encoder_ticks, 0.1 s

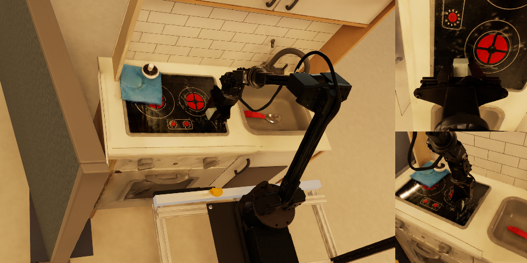R joints 6 22 29 3 37 84, 296 32 95, -1 0 -100, 99 16 -1, 24. Camera -213 495 916, 44 -40 -80, -17 -92 36
2119,2297,2373,2087,2474,3006,24

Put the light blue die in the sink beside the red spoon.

2032,2252,2368,2087,2517,2771,0
